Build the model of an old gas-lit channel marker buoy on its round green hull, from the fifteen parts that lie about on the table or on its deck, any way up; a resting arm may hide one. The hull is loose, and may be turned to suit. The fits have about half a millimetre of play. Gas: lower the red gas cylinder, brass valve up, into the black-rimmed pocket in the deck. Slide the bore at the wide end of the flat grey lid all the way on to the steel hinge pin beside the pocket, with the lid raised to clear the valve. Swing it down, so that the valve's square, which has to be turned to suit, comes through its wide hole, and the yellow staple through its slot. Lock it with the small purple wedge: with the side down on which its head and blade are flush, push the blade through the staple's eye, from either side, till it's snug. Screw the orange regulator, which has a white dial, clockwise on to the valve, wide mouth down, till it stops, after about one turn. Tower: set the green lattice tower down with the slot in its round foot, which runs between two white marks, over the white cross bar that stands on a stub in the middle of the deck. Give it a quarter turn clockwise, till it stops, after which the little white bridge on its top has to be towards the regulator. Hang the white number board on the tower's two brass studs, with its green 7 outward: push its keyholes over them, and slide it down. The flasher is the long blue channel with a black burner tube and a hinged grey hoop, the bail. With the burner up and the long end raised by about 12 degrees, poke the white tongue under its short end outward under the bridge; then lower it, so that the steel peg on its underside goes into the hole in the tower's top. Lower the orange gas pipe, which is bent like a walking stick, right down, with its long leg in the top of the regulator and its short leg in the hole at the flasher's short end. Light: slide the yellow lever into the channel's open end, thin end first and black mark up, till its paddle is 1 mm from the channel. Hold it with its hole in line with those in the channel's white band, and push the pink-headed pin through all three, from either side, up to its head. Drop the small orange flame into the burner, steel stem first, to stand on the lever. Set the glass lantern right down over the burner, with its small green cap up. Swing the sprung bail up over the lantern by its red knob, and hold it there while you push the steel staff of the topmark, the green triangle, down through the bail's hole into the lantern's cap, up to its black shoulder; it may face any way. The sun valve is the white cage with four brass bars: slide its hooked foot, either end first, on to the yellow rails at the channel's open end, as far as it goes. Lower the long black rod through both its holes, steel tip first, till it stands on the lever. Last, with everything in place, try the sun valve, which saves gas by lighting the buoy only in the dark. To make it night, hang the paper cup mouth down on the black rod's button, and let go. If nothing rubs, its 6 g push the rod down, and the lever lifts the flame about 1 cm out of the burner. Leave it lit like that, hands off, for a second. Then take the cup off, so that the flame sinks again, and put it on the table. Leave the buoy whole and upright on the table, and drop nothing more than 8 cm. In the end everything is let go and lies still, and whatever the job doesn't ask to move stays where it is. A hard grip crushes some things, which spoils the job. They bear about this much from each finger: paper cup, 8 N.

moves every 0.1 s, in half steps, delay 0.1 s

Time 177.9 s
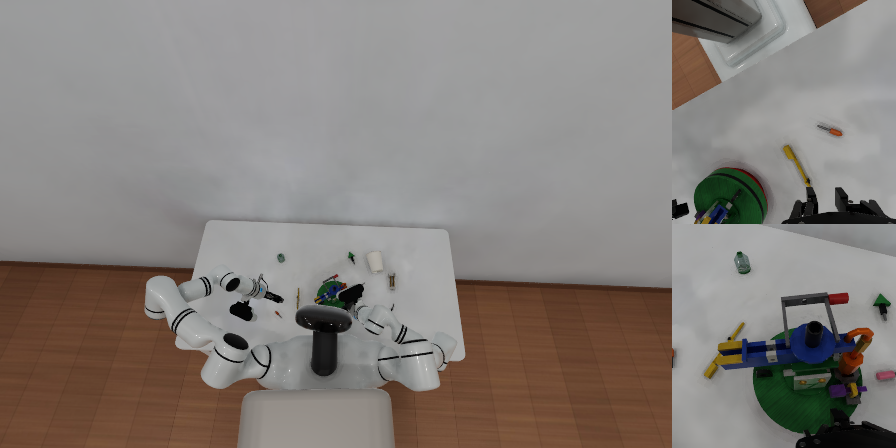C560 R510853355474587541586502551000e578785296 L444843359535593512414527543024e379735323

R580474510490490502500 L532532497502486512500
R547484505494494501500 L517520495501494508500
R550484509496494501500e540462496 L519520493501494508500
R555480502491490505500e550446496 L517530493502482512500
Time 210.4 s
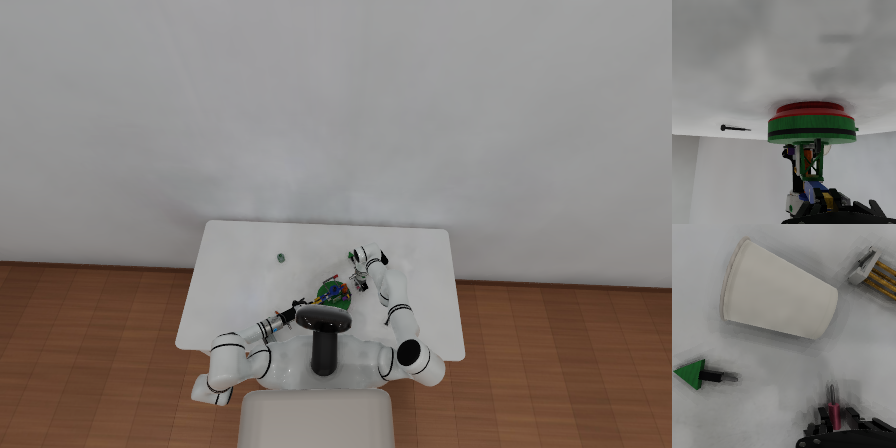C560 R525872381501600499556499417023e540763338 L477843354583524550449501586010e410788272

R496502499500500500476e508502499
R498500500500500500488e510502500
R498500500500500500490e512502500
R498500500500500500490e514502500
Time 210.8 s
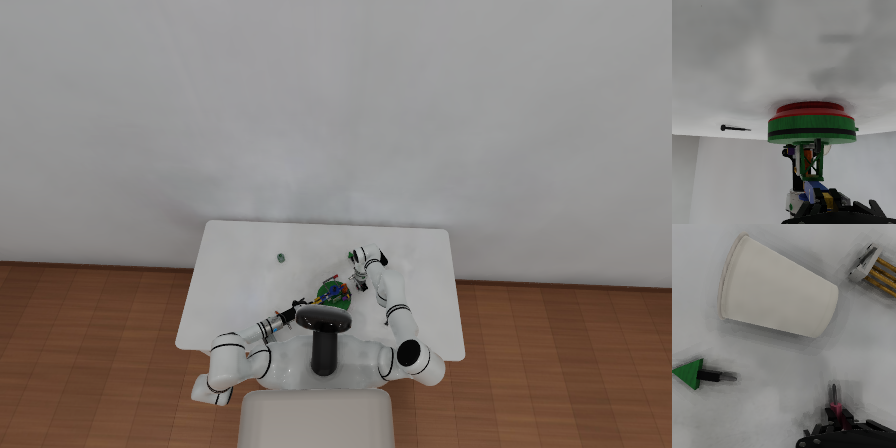C560 R524872381501600499556499417010e538763338 L477843354583524550449501586010e410788272

R498500498500500500490e514502500
Re516504500
Re514502500
Re512502500
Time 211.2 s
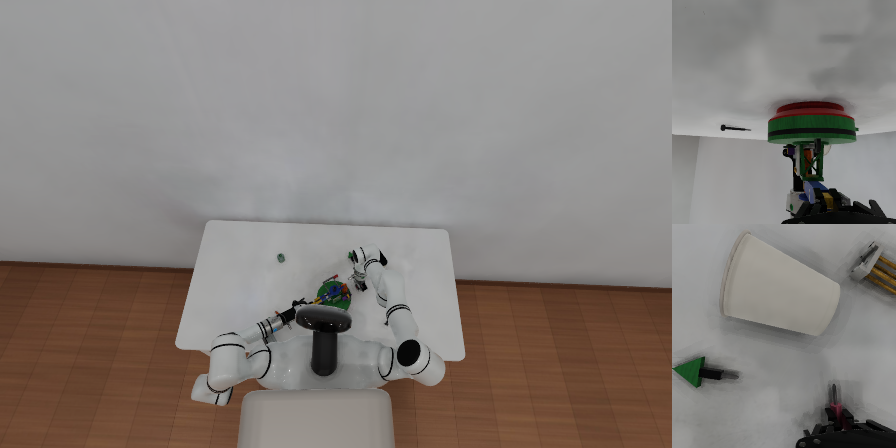C560 R524872381501600499556499417010e538763338 L477843354583524550449501586010e410788272

Re512502500
Re512502500
R500468500
R500436500500498500490
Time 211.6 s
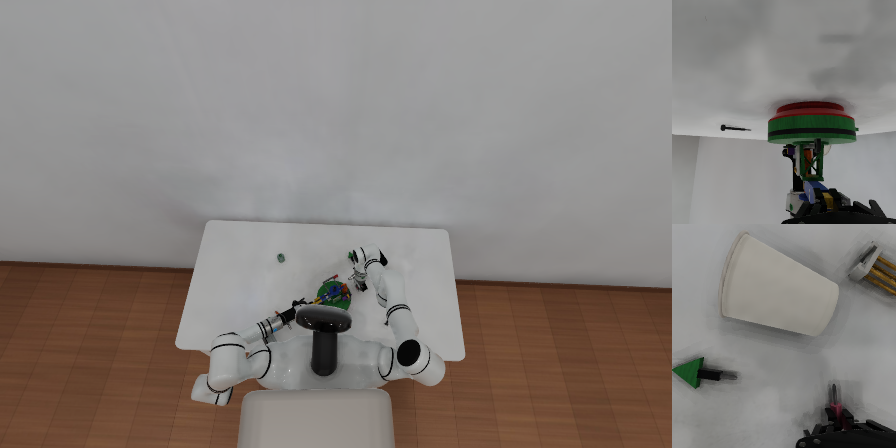C560 R524871380501600499555499417010e540762338 L477843354583524550449501586010e410788272

R504410501502484502490
R506398497502474500490
R501394494502470500490
R497392492502470500490
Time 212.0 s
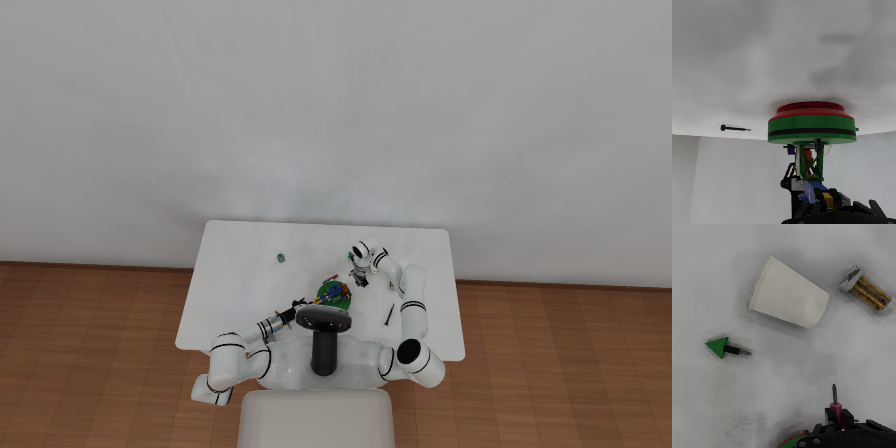C560 R523853379500600499565499424010e555757341 L477843354583524550449501586010e410788272

R488410488502466500490
R483428480502462500490
R477448469500462500490
R475460467500464500490
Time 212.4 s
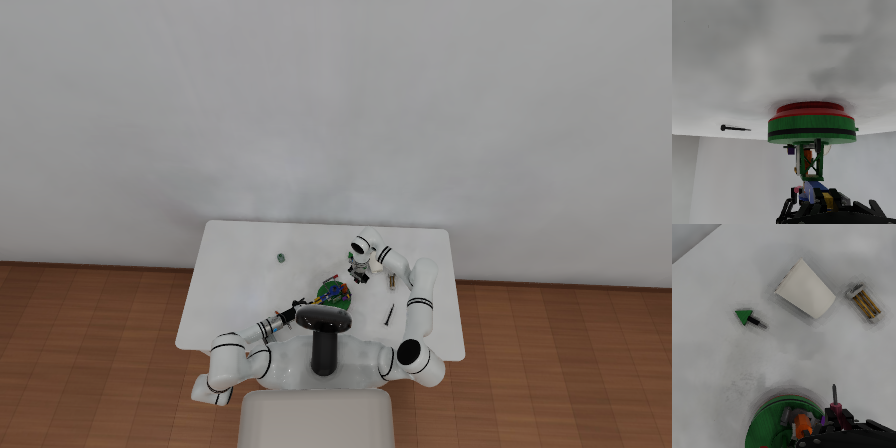C560 R520836374500600499582499443010e560749343 L477843354583524550449501586010e410788272

R473470466500464500490
R470476464502462502490
R470482462502462502490
R472486460500462500490
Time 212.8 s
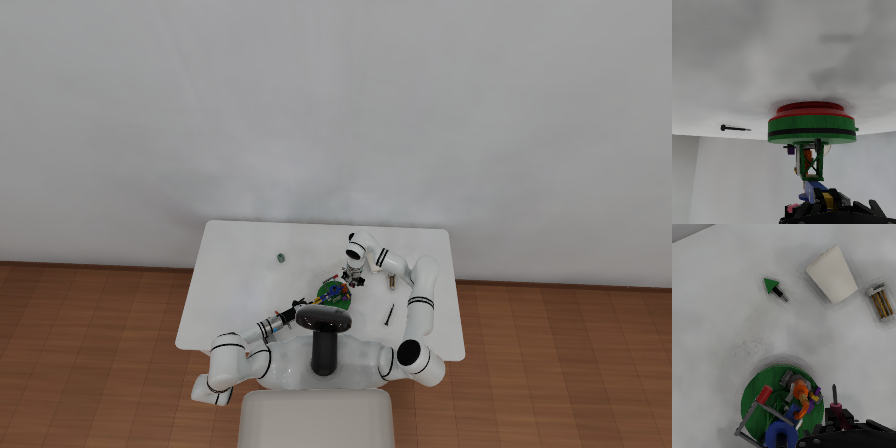C560 R514830367500600500595500467010e561746344 L477843354583524550449501586010e410788272

R470488460500462500490
R468492460500462500490
R469498458500462500490
R469500458500464500490
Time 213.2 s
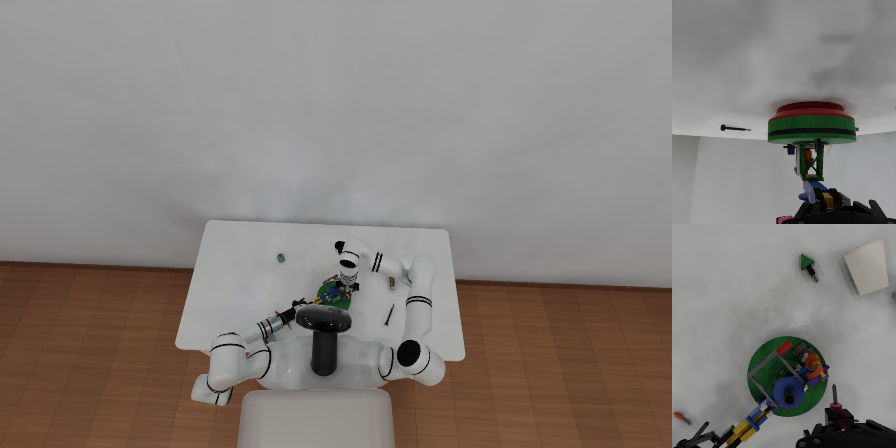C560 R508828359500600500600500494010e558745344 L477843354583524550449501586010e410788272

R470504460500462500490
R470508462500462500490
R473518466500462500490
R473526470500462500490
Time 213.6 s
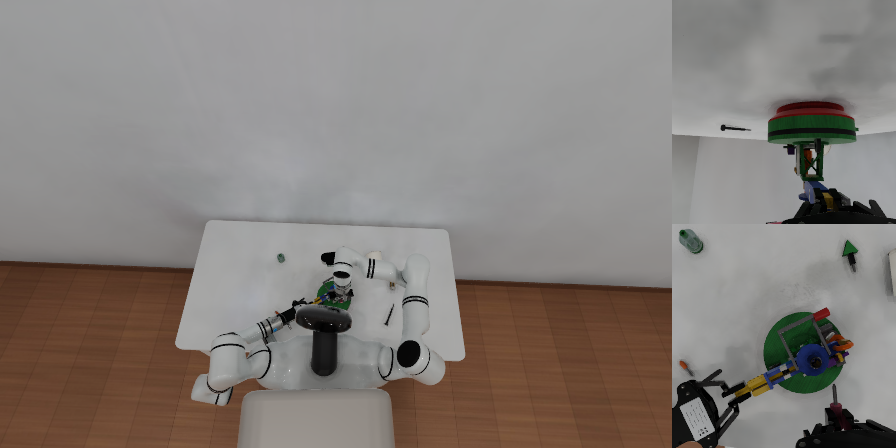C560 R503830352500600500598500522010e554746345 L477843354583524550449501586010e410788272

R478536477500468502490e483530493
R483538482500474502490e491530491
R491536483498480500490
R493522491498486500490
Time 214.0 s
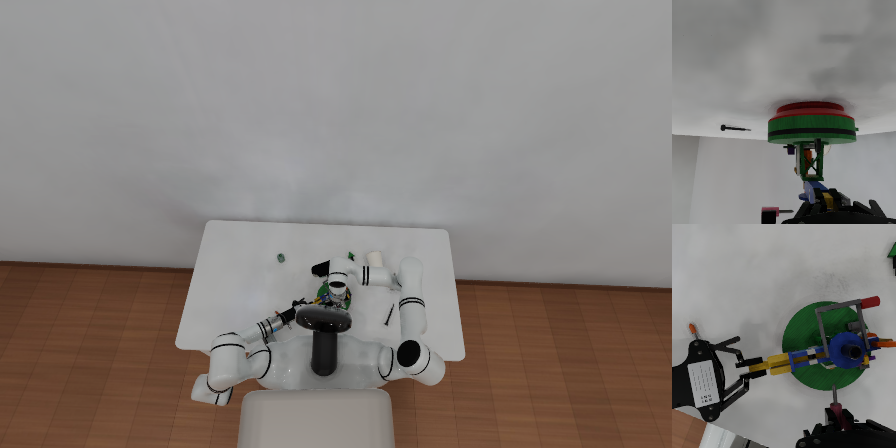C560 R499836348500600500590500543010e551750344 L477843354583524550449501586010e410788272

R492516501500492500490
R489514508500494500490
R489512508500494500490
R489510506500494502490
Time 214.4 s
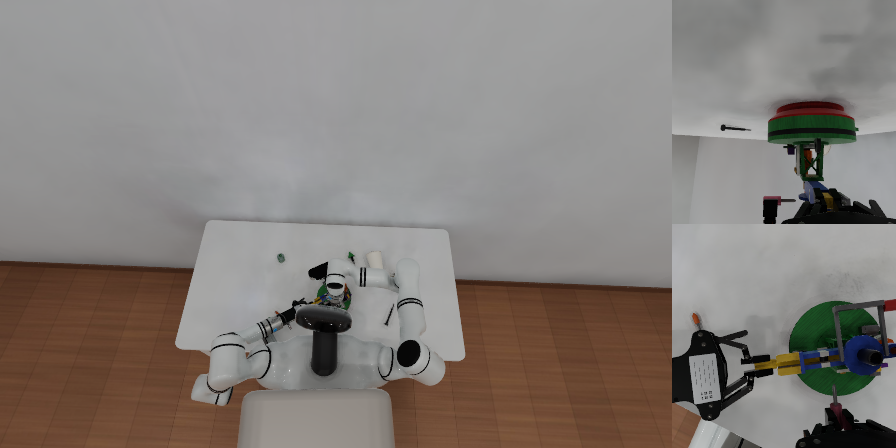C560 R498840348500600500587500549010e550752343 L477843354583524550449501586010e410788272

R489510506
R491510507500496500490
R493510507500494500490
R494504503
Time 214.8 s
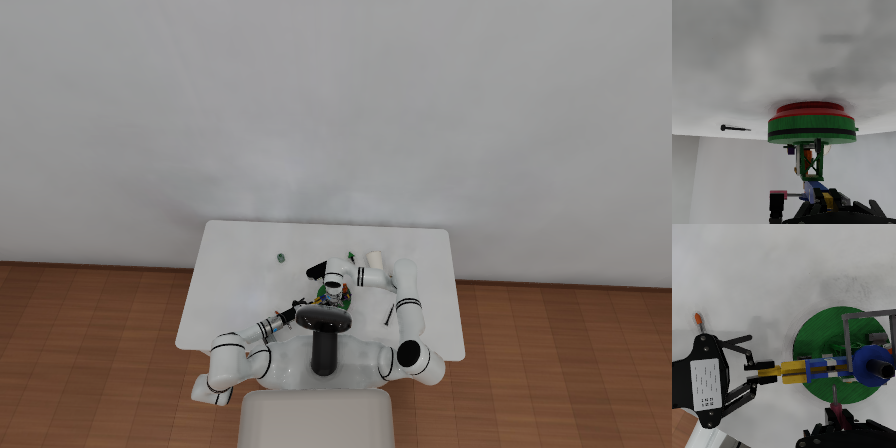C560 R496842350500600500585500552010e548753343 L477843354583524550449501586010e410788272

hold
hold
hold
R494502503
R493504505502500502490
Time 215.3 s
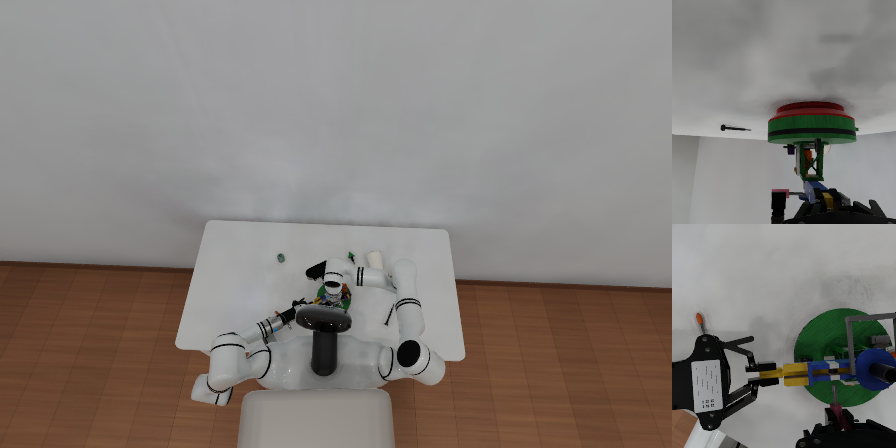C560 R496842350500600500585500553010e548753343 L477843354583524550449501586010e410788272

R493502505
R497500505
R497500505
R495500505
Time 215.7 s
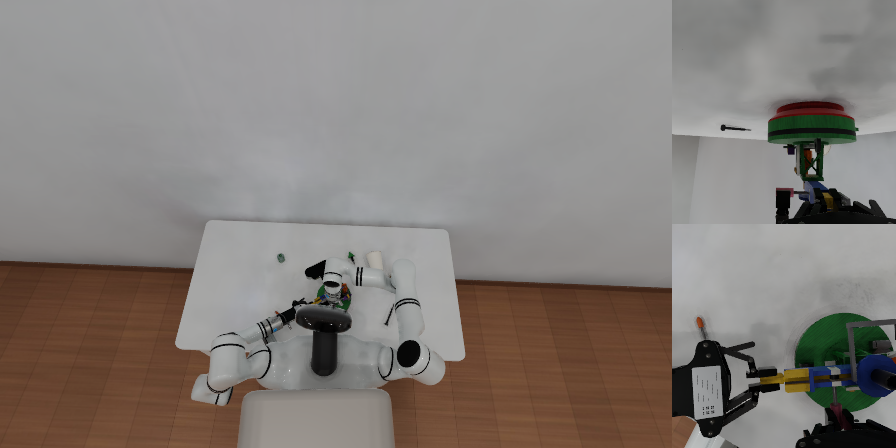C560 R495842351499600501585500553010e547753343 L477843354583524550449501586010e410788272

R493500505
R493500507
R493500507
R493500507
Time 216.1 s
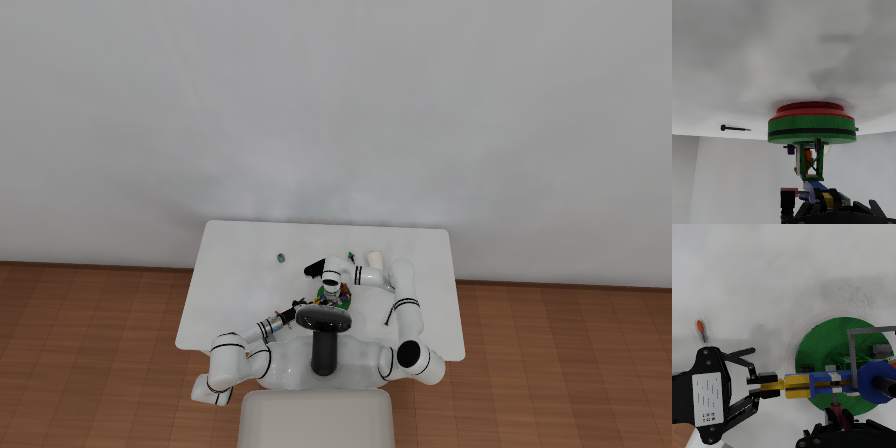C560 R494842353499600501585500553010e546753343 L477843354583524550449501586010e410788272

R493500507
R491500509
R491500509
R493500507
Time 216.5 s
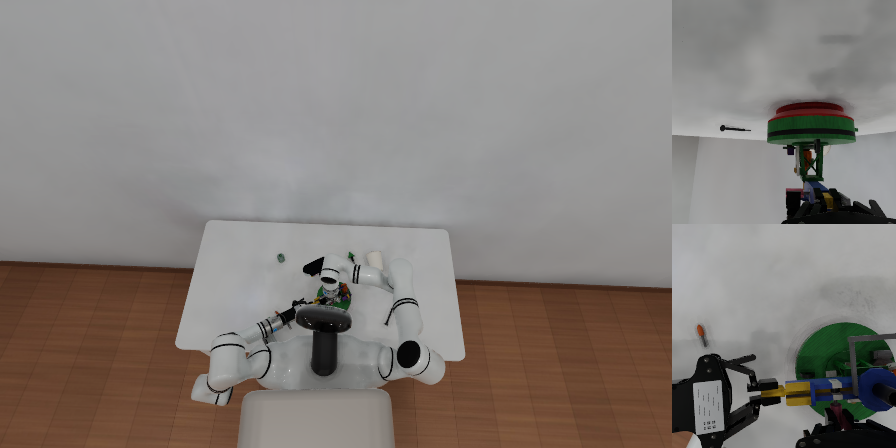C560 R493842354499600501585500553010e545752343 L477843354583524550448501586010e410788272

R493500507
R493500507
R495500505
hold
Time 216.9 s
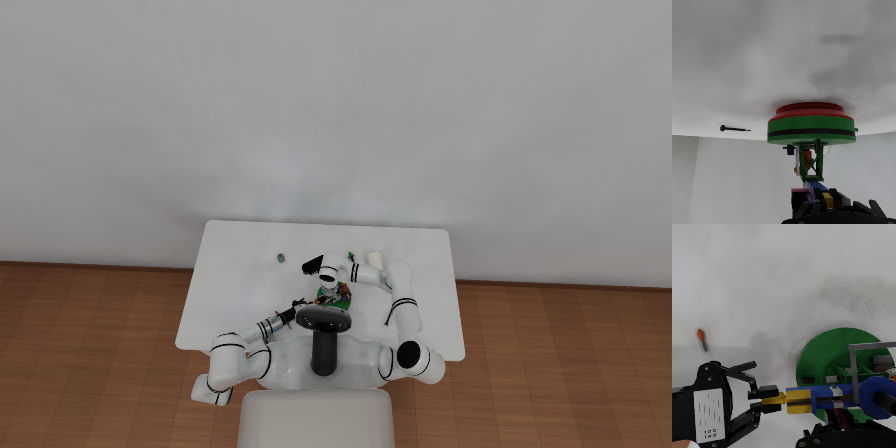C560 R492842356499600501585500553010e543752343 L477843354583524550448501586010e410788272

hold
hold
R498500500500500500514
R498500500500500500510
R498500500500498500507
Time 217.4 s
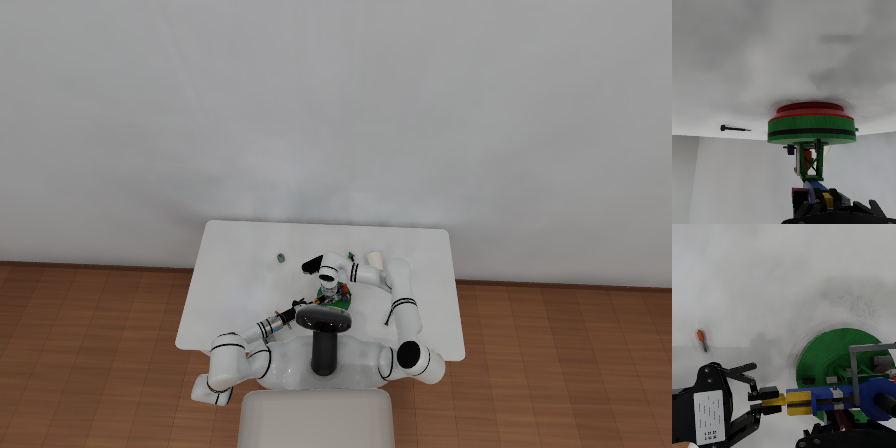C560 R492842356499600501585500553015e543752343 L477843354584524550449501586010e410788272

hold
hold
hold
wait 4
L500502500498500498514
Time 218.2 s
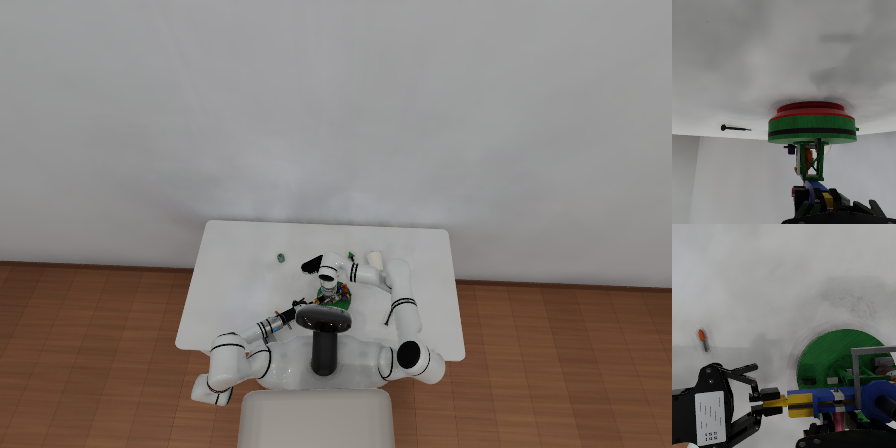C560 R492842356499600501584500554019e543752343 L477842354584524550449501586010e410788272

L500502500498500498510
L500500500500500500507
hold
hold
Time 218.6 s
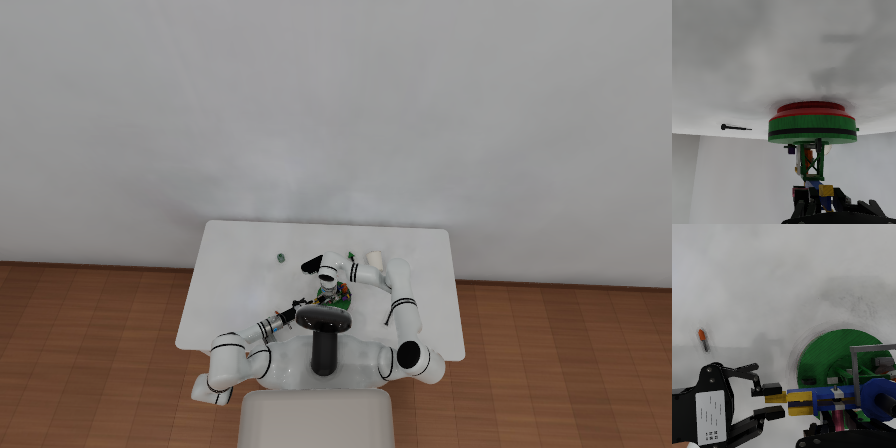C560 R492842356499600501584500554019e543752343 L477842354584524549449502586019e410788272

hold
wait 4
R512472500501500506500 L478492489496498501500
R522444501503498510500 L458484478492498501500
R527452506503498508500 L460490478494498503500
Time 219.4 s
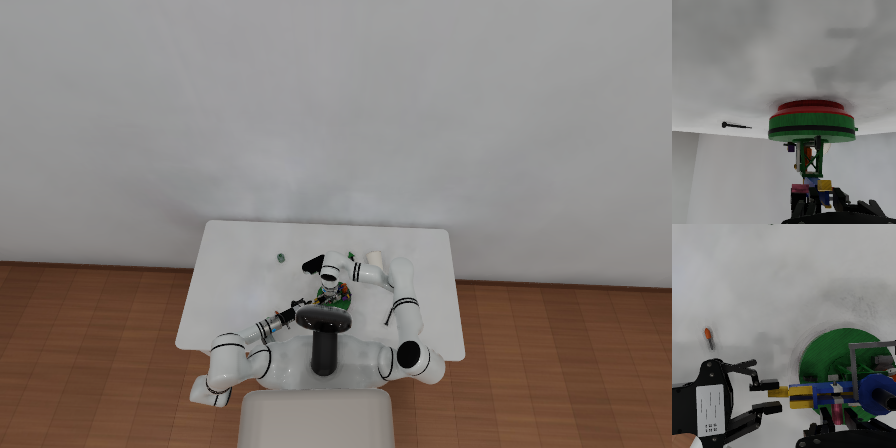C560 R492839355496600501584503554019e547751344 L475841352583524550448504585019e409787270

R546476507503496510500 L480490487488496502500
R565488504504496512500 L491484495480494501500
R578490506504498514500 L488484500479494505500
R552494506503500510500 L488494498487496506500
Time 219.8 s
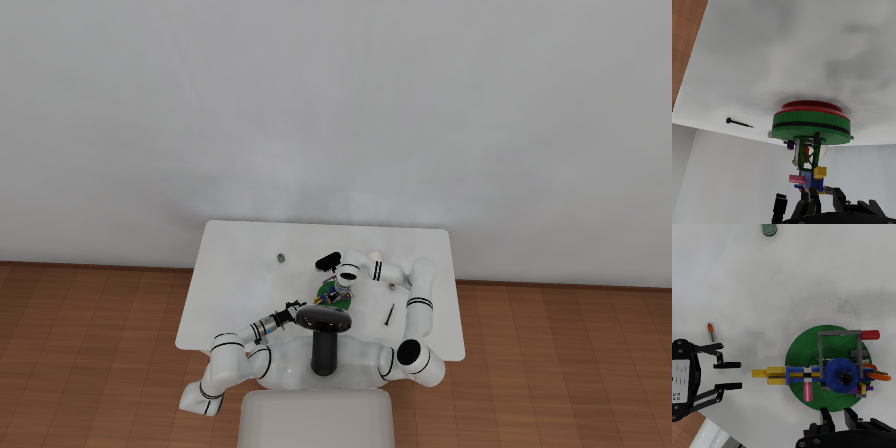C560 R501833356488599503581508558019e562749342 L471838351581531549445514582019e404784265

R555498506503502508500 L488494498489496506500
R563498503503498510500 L490492500480494503500
R581500504503500510500 L488486502481494505500
R555500502501502506500 L490492500487498506500
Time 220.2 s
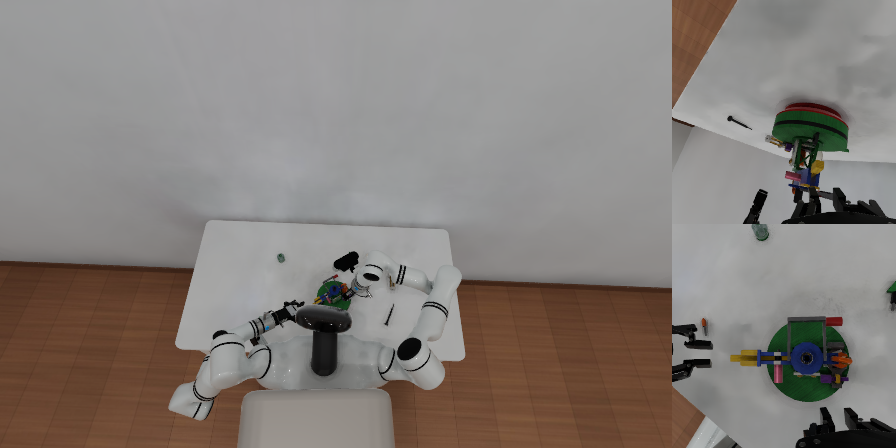C560 R513832357481598505579512560019e578749336 L469836351578539548441524577019e398780263

R557502501501502506500 L490494500489496506500
R561500503504498512500 L488496502483492505500
R581504504503502510500e570502427 L486494502481492505500
R557502500501502506500e543504449 L488496502489496506500
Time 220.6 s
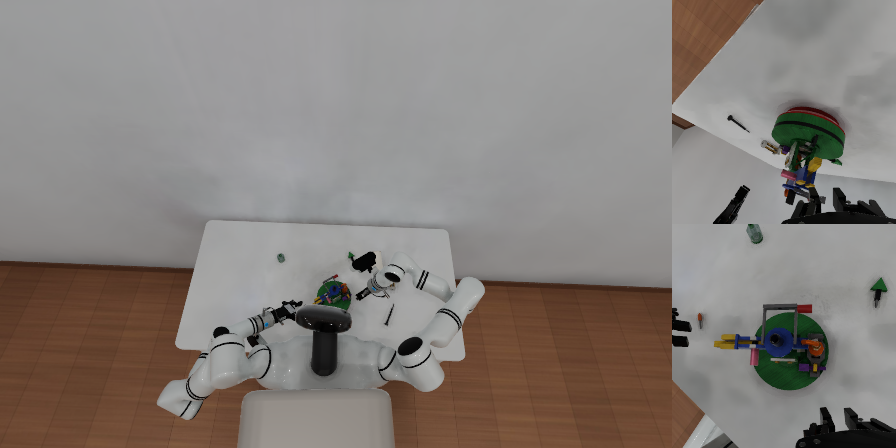C560 R525832358474596507576516563019e591748326 L468835351575547547436533569019e392775264

R556506496499502506500 L488498502491496505500e465474520
R565504500502498510500 L484500500483492505500
R583508504503502510500 L479498505483492507500
R557506501501504506500 L486498504491496507500
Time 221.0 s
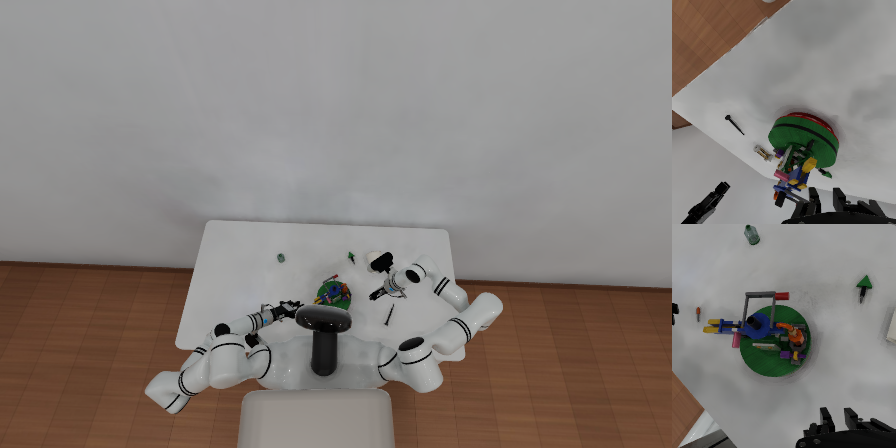C560 R536832358467594508573520565019e600748314 L465835351571554545431540561019e385770268

R555516500501504508500 L486500502489494506500
R559522501507496517500 L482502501483490505500
R577534498505502517500 L480502503483490509500
R546522495500506510500 L478502503477488510500
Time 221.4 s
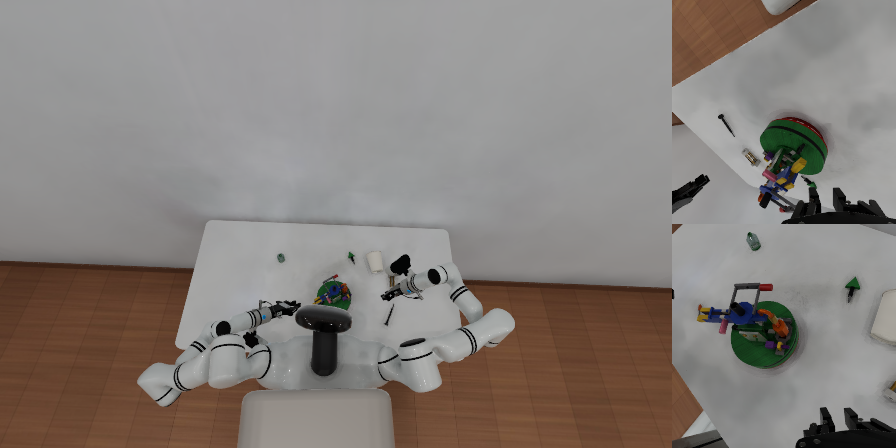C560 R548835359458590511568523569019e605749304 L462835351566562543426545549019e380766273

R514510496496506503500 L474502504473486510500
L472504504473482510500
L474508502473482510500
L474508502473482510500
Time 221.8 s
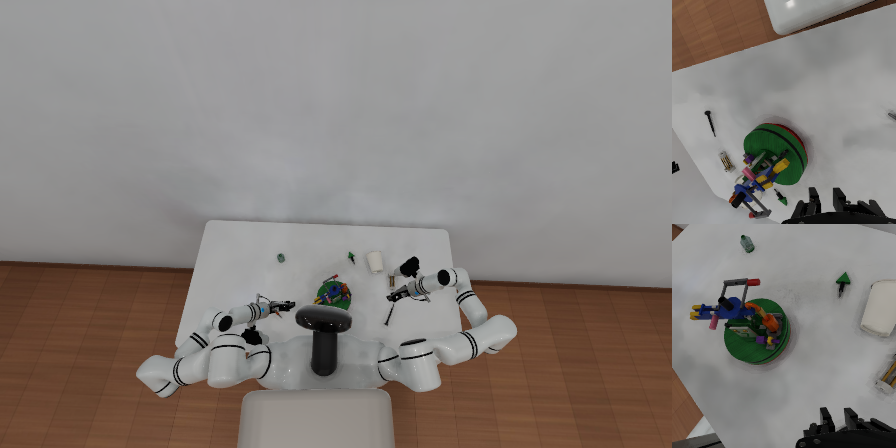C560 R551837359456589511570526567019e605750301 L456836352556574537417549527019e379766278

L474506504473480510500
L476508504475478512500
L477508506475478512500
L477508506477478512500
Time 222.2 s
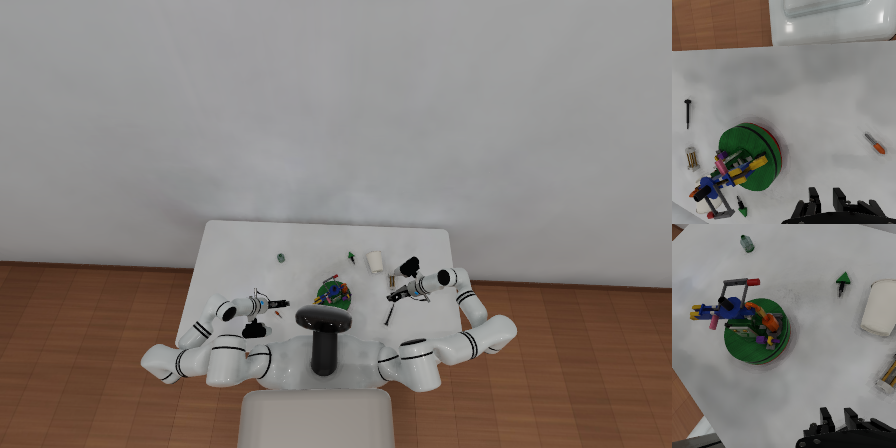C560 R551837358456589511570526567019e605750301 L450838353544585530411546502019e380767287

L475510506477476512500
L474514504478474513500
L475516506478474513500e511496559
L479522505480476513500e515498556
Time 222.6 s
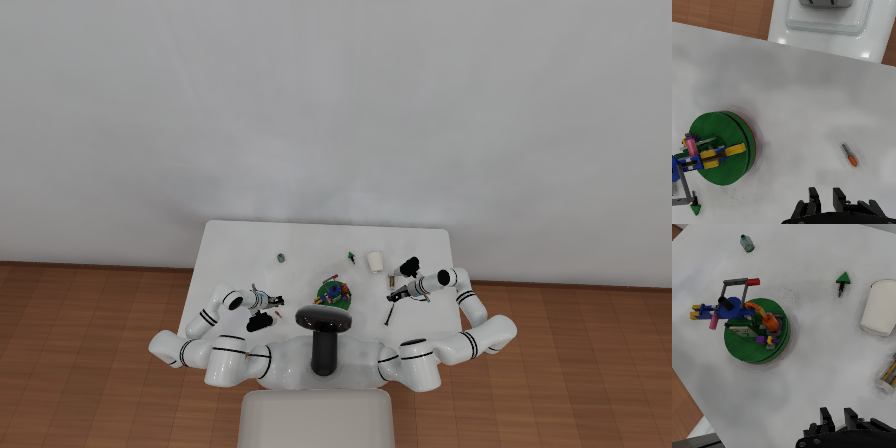C560 R552837358456589511570526567019e605750301 L444841353531593521410536475019e382769297

L477526506480474515500
L481534505480474515500
L486542504482474515500
L490552502484474515500
